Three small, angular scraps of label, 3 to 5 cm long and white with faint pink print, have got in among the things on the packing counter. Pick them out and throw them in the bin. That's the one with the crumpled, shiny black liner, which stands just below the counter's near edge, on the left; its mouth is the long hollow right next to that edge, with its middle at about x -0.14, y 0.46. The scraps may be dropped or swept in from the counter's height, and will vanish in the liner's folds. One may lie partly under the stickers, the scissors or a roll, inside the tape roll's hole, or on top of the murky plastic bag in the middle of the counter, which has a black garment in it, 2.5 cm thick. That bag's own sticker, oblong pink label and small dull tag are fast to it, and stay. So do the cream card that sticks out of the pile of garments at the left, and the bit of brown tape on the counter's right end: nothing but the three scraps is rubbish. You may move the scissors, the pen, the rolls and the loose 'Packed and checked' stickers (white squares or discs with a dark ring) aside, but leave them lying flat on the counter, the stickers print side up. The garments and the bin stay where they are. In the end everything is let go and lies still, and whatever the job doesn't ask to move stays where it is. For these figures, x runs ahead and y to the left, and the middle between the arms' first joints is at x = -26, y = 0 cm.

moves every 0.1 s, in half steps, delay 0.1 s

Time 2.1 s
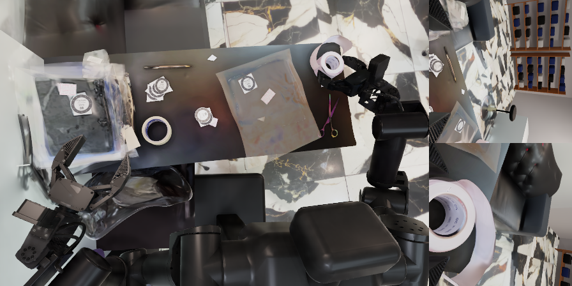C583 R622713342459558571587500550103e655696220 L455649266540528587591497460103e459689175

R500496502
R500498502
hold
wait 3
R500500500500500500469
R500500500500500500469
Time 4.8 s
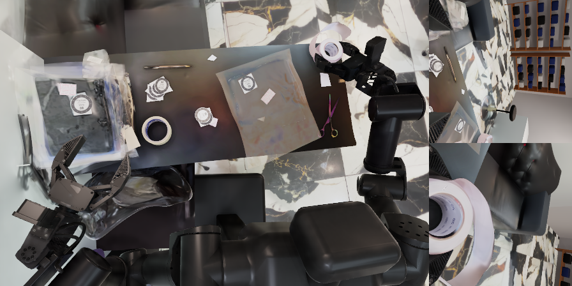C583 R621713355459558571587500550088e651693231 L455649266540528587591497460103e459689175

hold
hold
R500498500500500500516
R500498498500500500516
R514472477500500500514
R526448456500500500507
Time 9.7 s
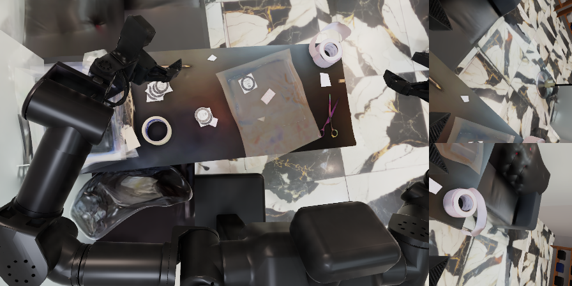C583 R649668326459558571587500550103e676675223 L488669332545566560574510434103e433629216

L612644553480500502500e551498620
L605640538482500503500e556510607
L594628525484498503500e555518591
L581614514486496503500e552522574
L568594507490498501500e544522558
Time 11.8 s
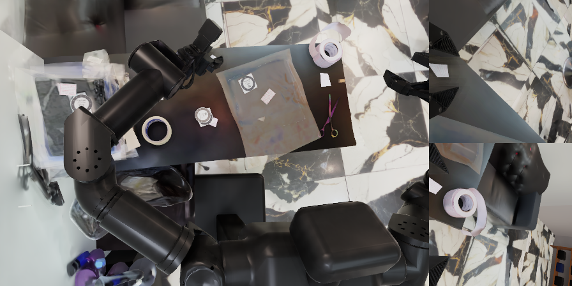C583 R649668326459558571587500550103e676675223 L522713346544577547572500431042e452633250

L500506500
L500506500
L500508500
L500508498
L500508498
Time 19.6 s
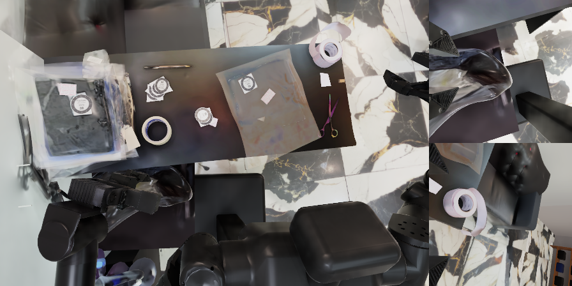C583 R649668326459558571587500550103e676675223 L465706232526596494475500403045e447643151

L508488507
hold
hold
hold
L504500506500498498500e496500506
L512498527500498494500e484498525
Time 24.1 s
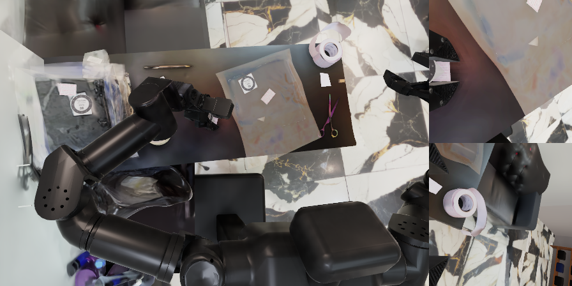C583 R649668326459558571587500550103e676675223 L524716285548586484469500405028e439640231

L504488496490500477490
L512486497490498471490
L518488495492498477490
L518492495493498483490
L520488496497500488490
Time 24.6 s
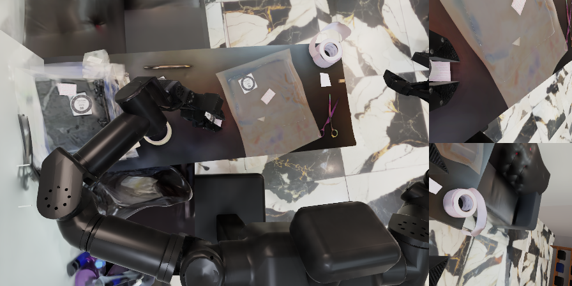C583 R649668326459558571587500550103e676675223 L527713283564574477468498405028e438641230

L524482496
L535472493
L526438474505500512490
L511410461510502525490
L506428476513504515490
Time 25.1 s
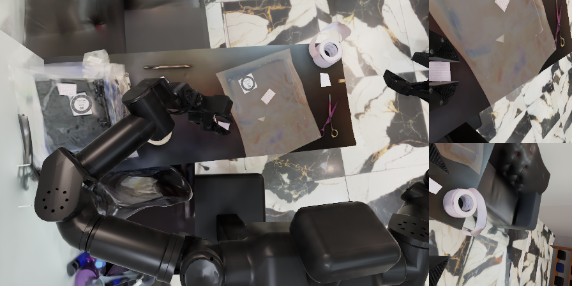C583 R649668326459558571587500550103e676675223 L532706279561575477469496405028e438640230

L504468498508502505490
L498496504
hold
hold
hold
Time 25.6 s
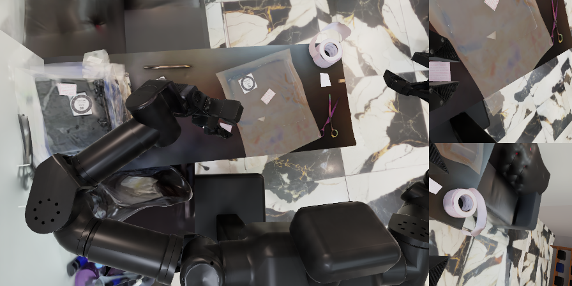C583 R649668326459558571587500550103e676675223 L533699277558579479468498405028e437636228

L494498502502498498490e497500490
L474502500504498498490e488502471
L446508496508496501490e478504446
L421516488508492501490e472506420
L399520478510492503490e472504396
L378526464511490507490e476498376
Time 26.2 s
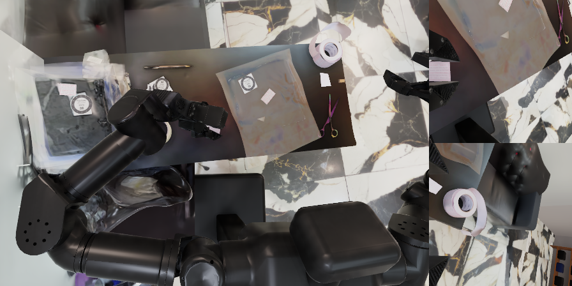C583 R649668326459558571587500550103e676675223 L521701276558580486470505405028e433637216

L368530446511490513490e485490360
L359532427509490517490e498484351
L361528409506492521490e512476350
L366526393502494522490e525468354
L377522384500496524490e539462365
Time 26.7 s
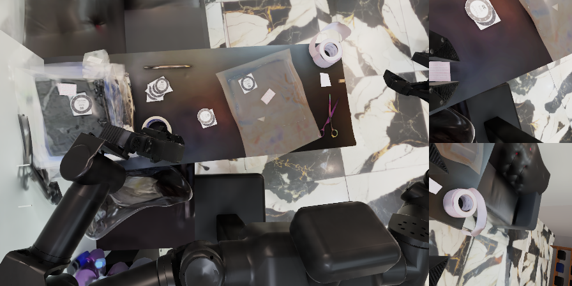C583 R649668326459558571587500550103e676675223 L488708260547588497474510404028e432633183

L389518381496496526490e548460377
L407510384494496526490e552460396
L428504398492498521490e549464418
L448502420493498515490e541470441
L470500451495500510490e527482466
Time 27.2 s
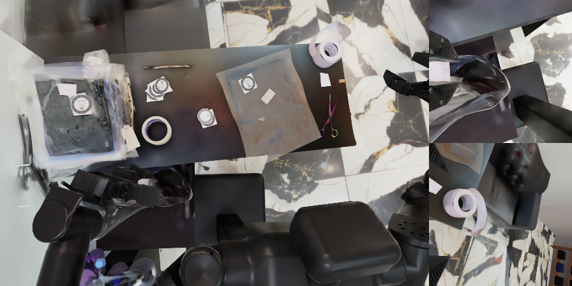C583 R649668326459558571587500550103e676675223 L465711233528596494474502404028e442625157

L488500479e511492485
L498498494
hold
hold
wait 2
L500498500500500500535
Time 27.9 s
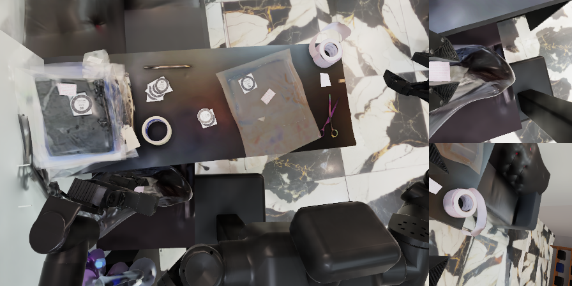C583 R649668326459558571587500550103e676675223 L462711229525597493474500404028e445623154

L502498500500500500535
L523464520500500500528
L541430539500500500511
L529448534
L509482515
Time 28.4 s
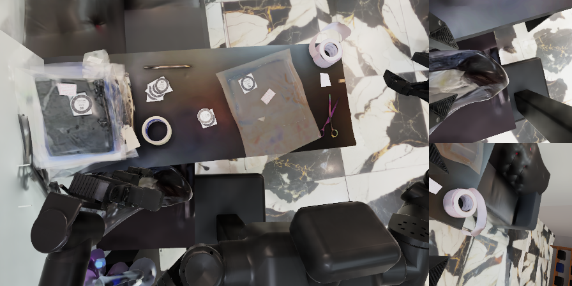C583 R649668326459558571587500550103e676675223 L467703233525596492474499403061e444623155

hold
hold
hold
L504500506e498502502
L515502515503500492500e491506509
L532502531505502484500e484512523
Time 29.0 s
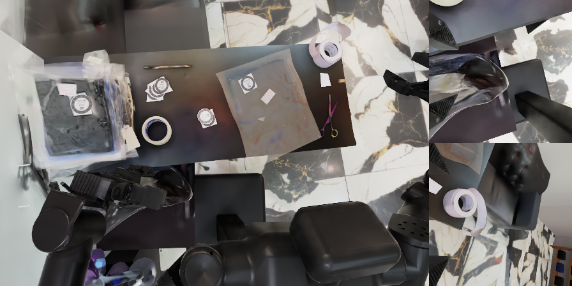C583 R649668326459558571587500550103e676675223 L468702234526596493474500404062e443624157

L547504546506502478500e475520538
L562502559506502472500e468526554
L575500568505502466500e465530567
L588496577505504462500e462532581
L600490584503504460500e464534596
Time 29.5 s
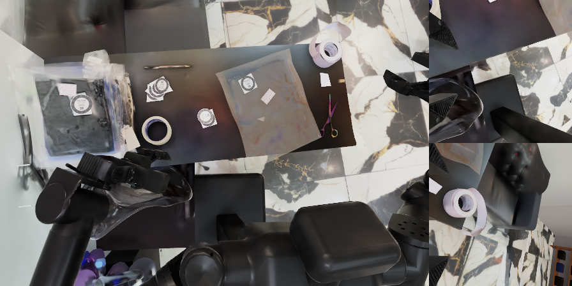C583 R649668326459558571587500550103e676675223 L483701248548588497474511404062e437629168

L610486587501504458500e468534608
L615482589497502458500e475534618
L623478590495502458500e486532629
L629476592491500461500e497528638
L631478591489500465500e509522645
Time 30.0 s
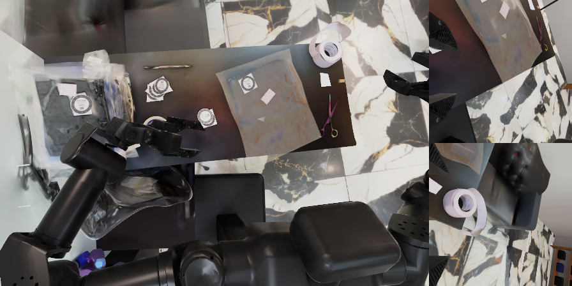C583 R649668326459558571587500550103e676675223 L512696270577563496480519404062e431637196

L636484587486498469500e525518646
L638492583482498473500e539510647
L638492581484498479500e553502647
L638498579483496487500e567496640
L639508573483494493500e580490631
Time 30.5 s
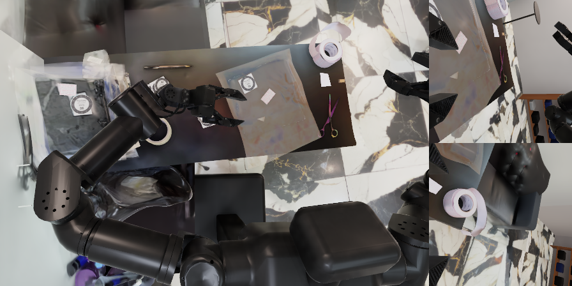C583 R649668326459558571587500550103e676675223 L546692293591540493489509401062e439640231

L637518569486492497500e591484619
L632526560488492503500e598480608
L626528554489492507500e605476594
L618530551493492510500e608474583
L609534547497490512500e609474569
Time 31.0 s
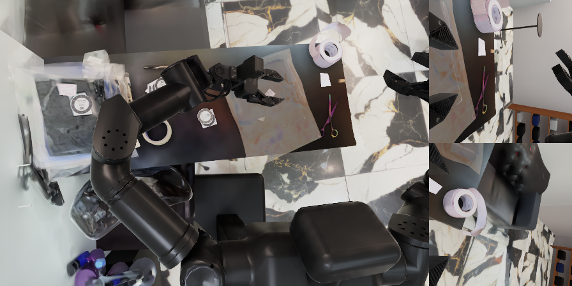C583 R649668326459558571587500550103e676675223 L578696310592538498499496400062e461636258

L599534542499490514500e604474554
L589528537503492514500e601474542
L580526534505492512500e594476533
L568522529505492510500e582480522
L556518522505494510500e569484515
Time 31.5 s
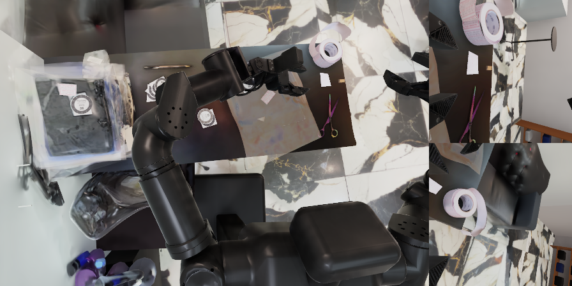C583 R649668326459558571587500550103e676675223 L602703321588548507510496401062e486630270

L545512520505496508500e555486510
L531510514506496506500e542490505
L515506509504496504500e524492502
L506502504e510496501
L502500504
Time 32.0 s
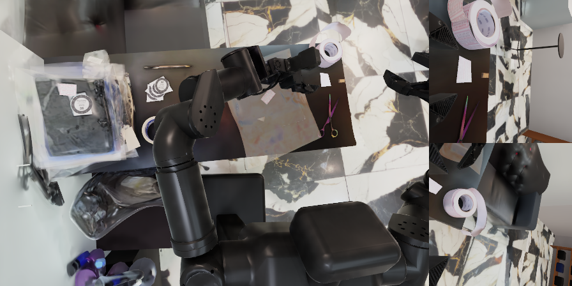C583 R649668326459558571587500550103e676675223 L609705324585551511513499401062e496627272

hold
L500500504
L498500504
L498502504
hold
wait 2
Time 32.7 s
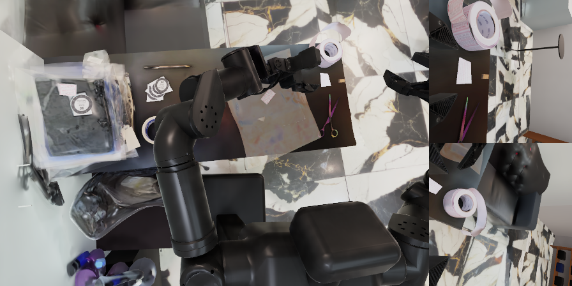C583 R649668326459558571587500550103e676675223 L609705324585551512514500401062e497628272

hold
L512506503e510508503
L538520507502502500500e530532504
L566538507e554558506
L582548502e566574503
L578548498e562572497
L555534494494500500500e544552495
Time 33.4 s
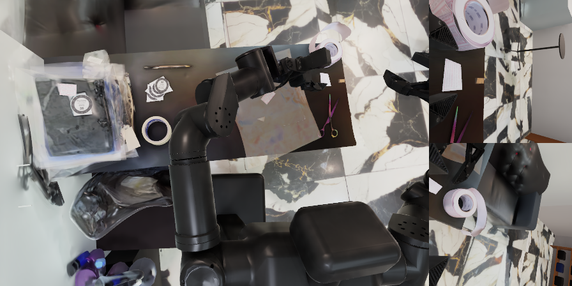C583 R649668326459558571587500550103e676675223 L621712328585552512513502401062e506637273

L525518494e520526498
L506504496
hold
hold
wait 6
L500504500500500500480
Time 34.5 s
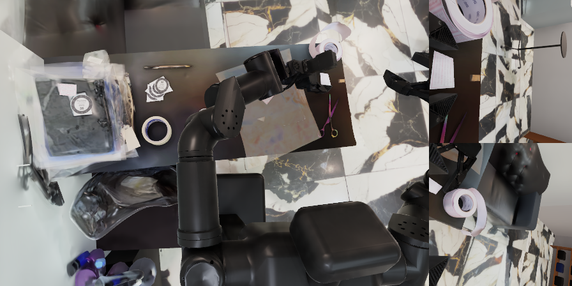C583 R649668326459558571587500550103e676675223 L626715327585552511513500401062e511643272

L500506500500500500480
L500506500500500498485
L500506500500500500492
L500506500500500500492
L498506500500500502492e492516497
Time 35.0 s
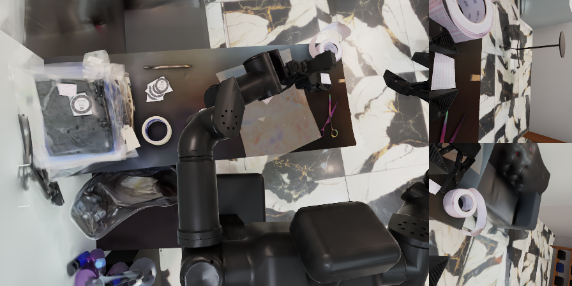C583 R649668326459558571587500550103e676675223 L626715327585551511513500401050e511643272

L498506500e492514499
L500504500
L498506500
L498506500
L498506500
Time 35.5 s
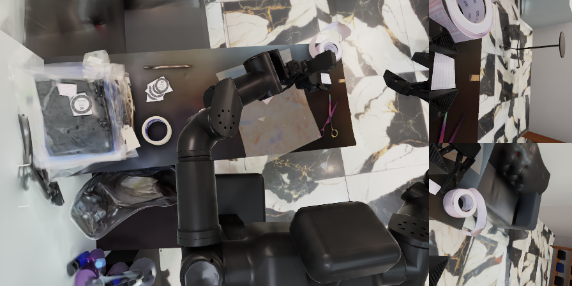C583 R649668326459558571587500550103e676675223 L627715327585551511513499401050e510644272

L498506500
L496498500
L494492498
L481474490
L467456485
L461440487e430472501
L463436487e430476497
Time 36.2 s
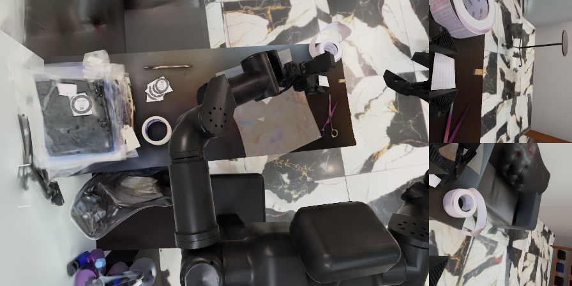C583 R649668326459558571587500550103e676675223 L622712323584553510513499401050e504641272

L480452494
L494474504
L502488506
L502488504
L502488504
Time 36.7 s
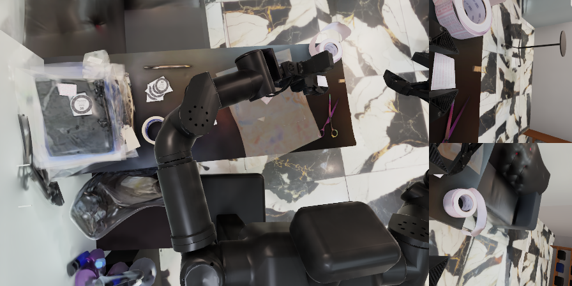C583 R649668326459558571587500550103e676675223 L618706321585552510513499401050e497638272

L500492504
L500496502
hold
hold
hold
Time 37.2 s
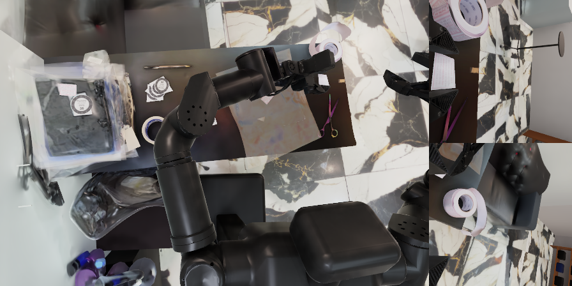C583 R649668326459558571587500550103e676675223 L618705322585552511513500401050e495638272

L494500500e492502499
L472498496500504500490e472500496
L443494489500508500490e447498490
L413488483502512500490e419496482
L388482475502514502490e400496472
L368478470504514502490e385494459
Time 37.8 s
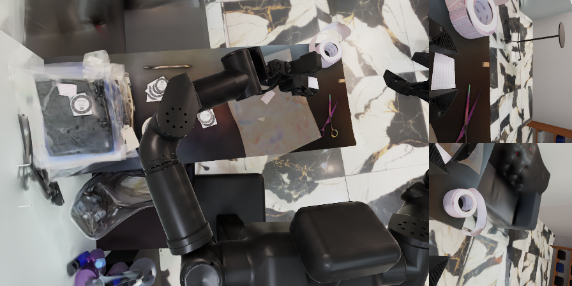C583 R649668326459558571587500550103e676675223 L605704318585553504505500400050e484638269

L356472463506516502490e378494444
L349472452508516507490e377494430
L348474446507516509490e382494417
L350476438509514509490e391496407
L356482439511512511490e401496400
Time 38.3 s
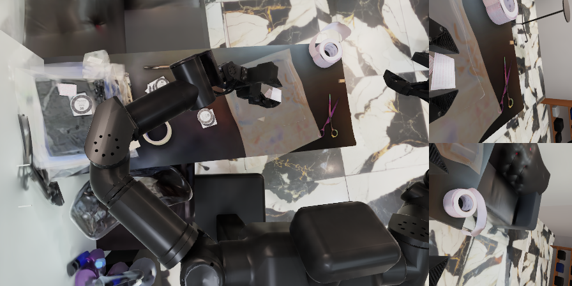C583 R649668326459558571587500550103e676675223 L570699304581558494488506401050e456637253

L370484438509510513490e418496399
L388486445509506513490e435498407
L407490453507504511490e450498418
L431494462505504508490e467500437
L460496479504502506490e481500462
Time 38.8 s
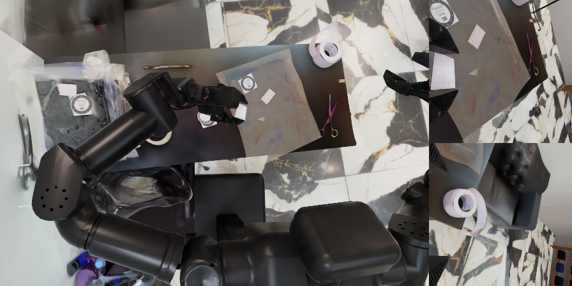C583 R649668326459558571587500550103e676675223 L541697290573567492479511403050e439636232

L485496491e493500485
L498498496
hold
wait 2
L492500497e496500494
L473504492502500502490e490504475
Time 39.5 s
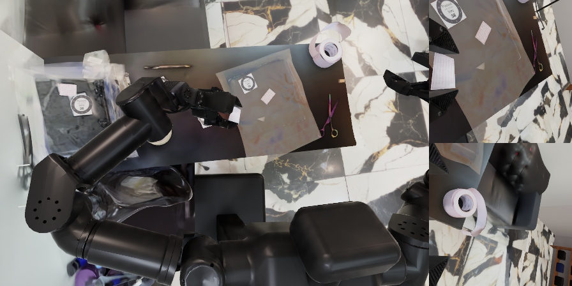C583 R649668326459558571587500550103e676675223 L537696288572569492478512403050e436636226

L443508486506498502490e480506446
L416514471508498505490e472506418
L391522459509496509490e472506394
L376528444509494513490e476502376
L364534423507494519490e485496360
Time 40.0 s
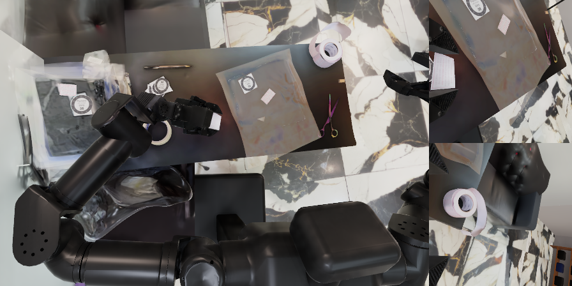C583 R649668326459558571587500550103e676675223 L519700282568573498477518404050e432637210

L357536405504494524490e498488351
L358532393502496528490e514482351
L361532381498496532490e527474356
L369528373496496532490e539468363
L384520373492496531490e548464377
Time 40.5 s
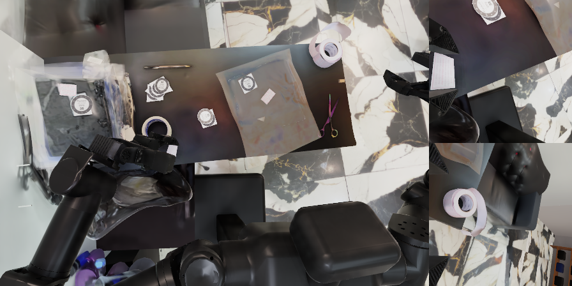C583 R649668326459558571587500550103e676675223 L484708256547588501474514404050e434633176

L401514378490496531490e552464396
L422508394490498527490e549468418
L444502415490498519490e541476441
L468500449493498511490e525484466
L488500479e511492487
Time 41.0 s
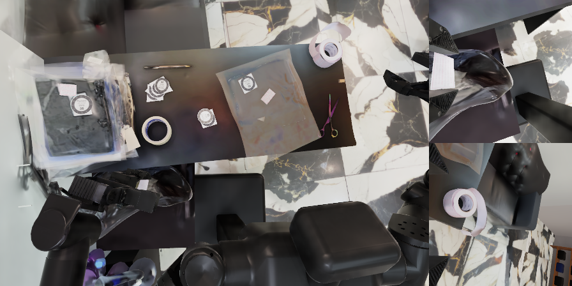C583 R649668326459558571587500550103e676675223 L463711231526596494474501403050e444626154

L498500494
hold
hold
hold
L500498500500502500525
L500496500500500500525
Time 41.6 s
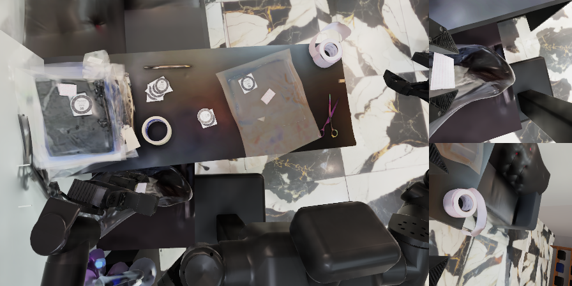C583 R649668326459558571587500550103e676675223 L462711229525597493474500403052e445625152

L500452500500500500520
L500408500500500500508
L496434506
L496478506
hold
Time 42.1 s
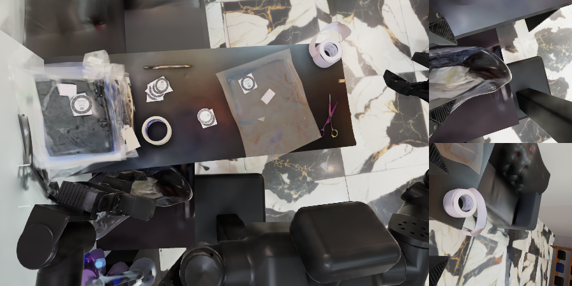C583 R649668326459558571587500550103e676675223 L462699229525597493474499404074e447624150

hold
hold
hold
hold
hold
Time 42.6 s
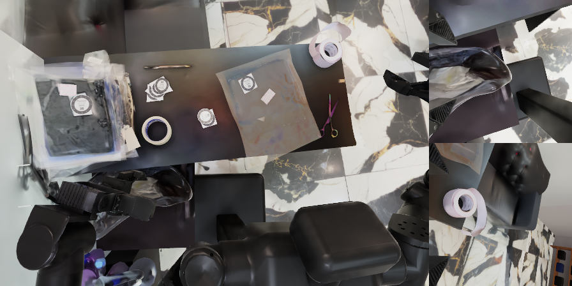C583 R649668326459558571587500550103e676675223 L462699229525597493474500404074e447624150

hold
hold
hold
hold
hold
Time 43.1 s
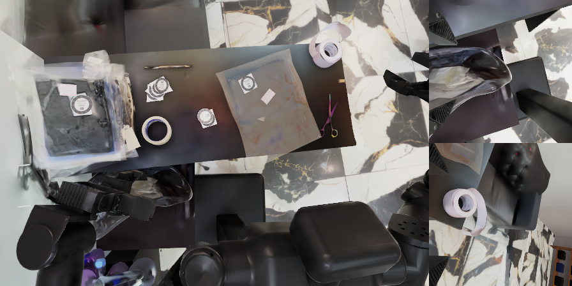C583 R649668326459558571587500550103e676675223 L462699229525597493474500404074e447624150

hold
hold
hold
hold
hold
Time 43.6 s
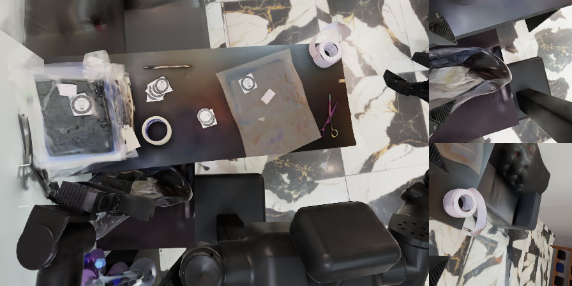C583 R649668326459558571587500550103e676675223 L462699229525597493474500404074e447624150

done
